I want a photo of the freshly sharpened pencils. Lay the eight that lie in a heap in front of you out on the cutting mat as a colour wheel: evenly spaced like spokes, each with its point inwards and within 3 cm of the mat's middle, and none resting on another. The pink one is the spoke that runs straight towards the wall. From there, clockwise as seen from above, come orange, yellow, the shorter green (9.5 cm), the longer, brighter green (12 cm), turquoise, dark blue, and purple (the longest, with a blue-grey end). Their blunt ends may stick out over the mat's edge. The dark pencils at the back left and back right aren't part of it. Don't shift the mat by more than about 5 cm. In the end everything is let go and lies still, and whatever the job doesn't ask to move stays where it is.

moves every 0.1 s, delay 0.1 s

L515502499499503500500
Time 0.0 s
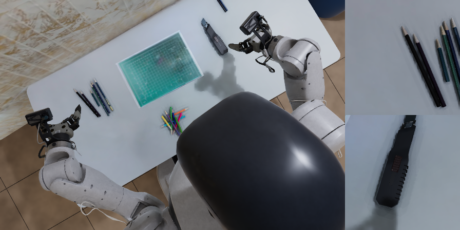C589 R558739333438559552563499577122e619727229 L403734259473557578595499533121e480731170

L530504498498506499500
L532506499498507499500
L531506498498507499500e507498480
L535506498497507499500e506497476
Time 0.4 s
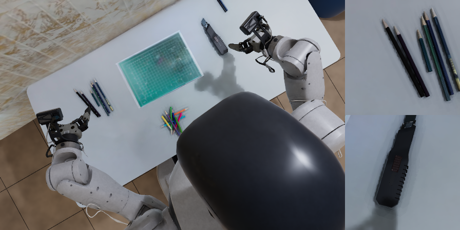C589 R558739333438559552563499577122e619727229 L412735259480558579597499526121e484731167

L537507497496508500500
L539507498497509500500
L538506497497508500500
L538506497497508499500e506494478
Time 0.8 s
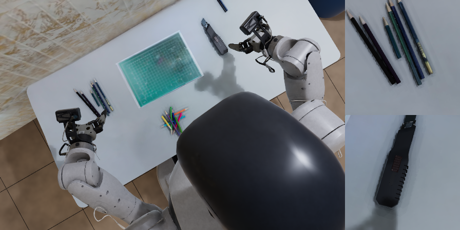C589 R558739333438559552563499577122e619727229 L427737258488562578599500515121e487730160

L538506498497508499500e502493476
L538507497497508500500
L538506498497508500500
L538506497497508500500
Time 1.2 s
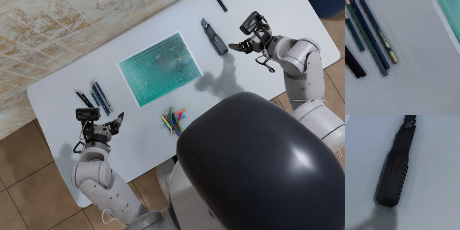C589 R558739333438559552563499577122e619727229 L442740258497565576600499504121e489728152

L538506497497508500500e502493482
L538506497497508500500e499492481
L538507497497509501500
L539506498497509500500
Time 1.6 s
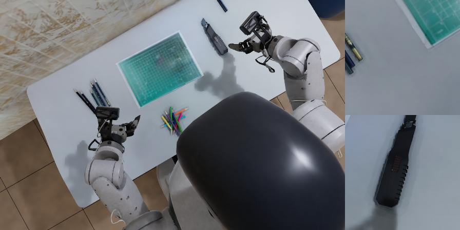C589 R558739333438559552563499577122e619727229 L456742257505568573600500493121e491726147

L538506498497508500500
L538505498497508500500
L539505497498508500500e497494489
L538505497498508500500e494495489
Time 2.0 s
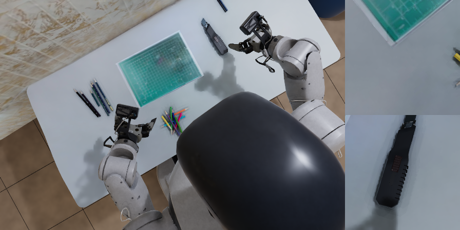C589 R558739333438559552563499577122e619727229 L471744257513570570598500482121e493724144

L538507496497509501500
L538506498497509501500
L539505498497508500500
L537504498498508500500
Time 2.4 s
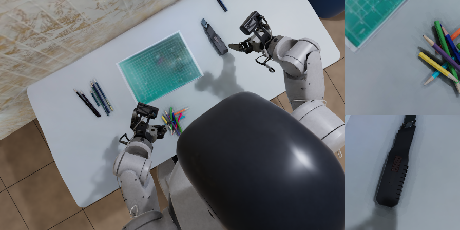C589 R558739333438559552563499577122e619727229 L486747256520573565596500471121e492723142

L533503498498507501500e495500499
L527503498498505501500e493500499
L521502498499505501500
L512500499
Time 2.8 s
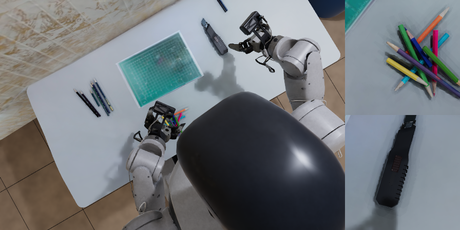C589 R558739333438559552563499577122e619727229 L498748255525575561593500463121e491723142

L509501500500502500500
L509501500500502501500
L511501500499502500500
L510501500499502500500e494501502
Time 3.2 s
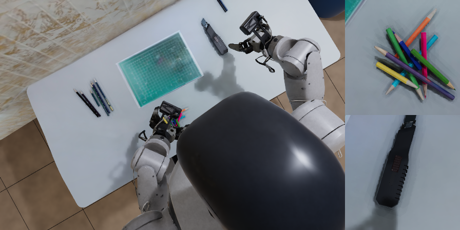C589 R558739333438559552563499577122e619727229 L502749255526576560591500460121e491723142

L508501500e492501502
L507501500500502501500
L507501500
L506501500499502500500
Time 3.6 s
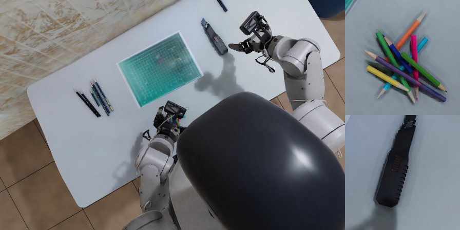C589 R558739333438559552563499577122e619727229 L506749255527576559591500458121e490724143

L504501500
hold
hold
hold
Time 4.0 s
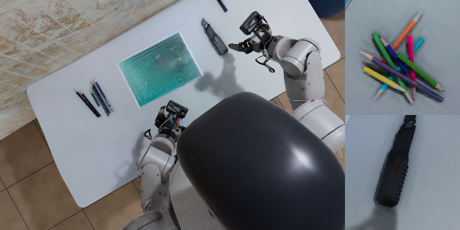C589 R558739333438559552563499577122e620727229 L507749255528577558590499457121e489724144

R501505498497493497460 L499504500498508502460
R501509497495487493460 L497508499495515504460
R505511500495485490460 L491509501494517505460
R504510500496484491460 L491508502494518505460e451505531
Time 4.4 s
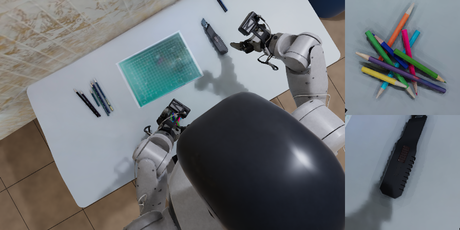C589 R558742331436564541553500584085e624726235 L507751254535580549583499444084e484726149

R504511499496484491460 L490508502495518506460e444499531
R504511499496484490460e534475537 L489510501496518508460
R503511499497484489465e536469539 L492509501496518508465
R505513498497484488478 L492509501495519508478e443481534
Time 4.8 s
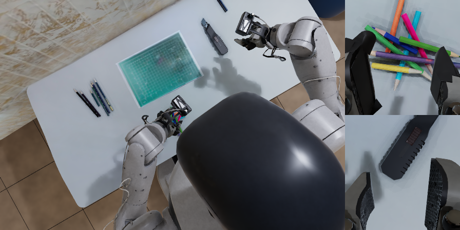C589 R558745331437574523533499594030e634720249 L505755254539586533565499424029e466726160

R504513497498484489491 L490509501496519508491e449479534
R504512498498484489500e521466537 L490510501497519508500
R504511498499484489500e520460539 L492510501497518508500
R507512498500483488500 L493509501497518508500e472479531
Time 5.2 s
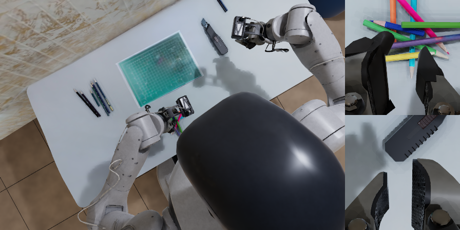C589 R559750329445583507511499599015e642708263 L503759253538591517542499409014e448719173

R505512497499483489500 L492509500498519509500e475478530
R503511499500484489500e503468535 L492509500499519509500
R504511500502484489500e501467533 L493510500499518508500
R506511499502484488500 L494510501499518508500e488483526
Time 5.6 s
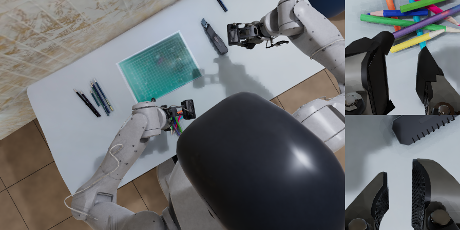C589 R560755327457590495487499599015e644697276 L500763253530595505516500401014e440712184

R505510499502484489500 L494509501500518508500e489482526
R503509500503484490500 L494509501500519508500
R502509501504485490500e490495517 L494509500501519508500
R501509500504485491500e490495516 L494509500501518508500
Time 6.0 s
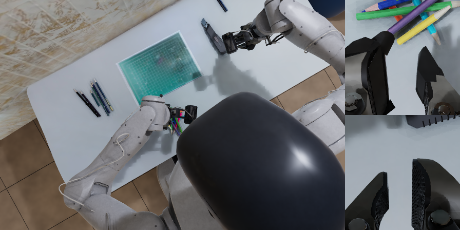C589 R562760326474596490464500593015e642692285 L498767253519598498489500401014e436705194

R502509500505484491500 L494510500502518508500
R502509500505484491500 L490510502503519509500
R503509500506484491500 L490510501503519509500
R505507503507484491500 L490509501504519509500
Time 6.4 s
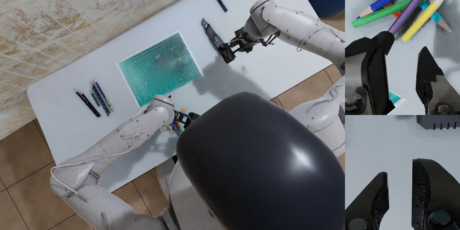C589 R563765325488599492445500583015e638686292 L497771253509600497464500407014e432692206

R502507500507484492500 L492509500504519509500
R502506501507483492500 L493509500504519508500e505470526
R499503500504490496500 L494509500504519507500e506475522
R498498502502496499500 L493508500504517506500
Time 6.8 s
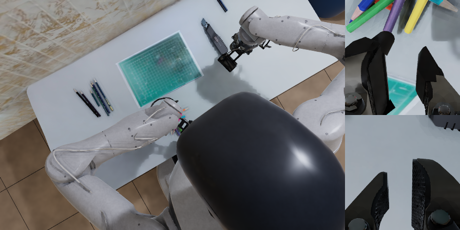C589 R565769324500600499428501570015e634679298 L494775253497600502441500419014e433680216

R498498502 L497506499503512504500
L498505498502509502500e505486511
L498505499503510502500e506482513
L495504500504511504500
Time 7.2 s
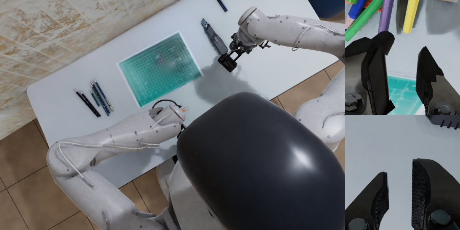C589 R565768325501600500427500569015e634678299 L492777253493600507428500431014e434675220

L498505499503510503500
L499505499502510502500e508486512
Re499495502 L499503499501506501500e507486511
Re499495502 L498500500501503501500
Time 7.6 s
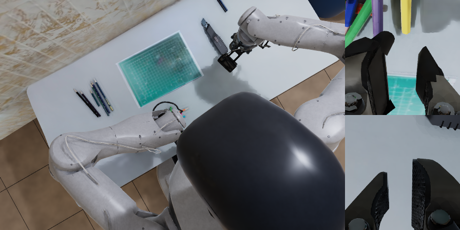C589 R564769325501600500427500568015e634678299 L491779253491599512419500441014e436671224

hold
hold
hold
hold
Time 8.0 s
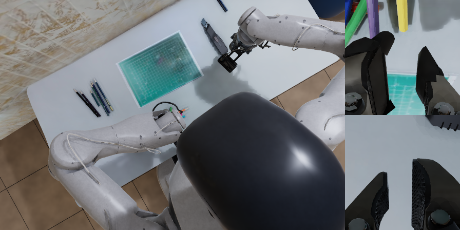C589 R564768325501600500427500568015e633677300 L491779253490599513419500442014e437669225

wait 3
L500503500
L499506501500499500500
L499508501e510492512
L499508500e514488515
L496507501500500502500
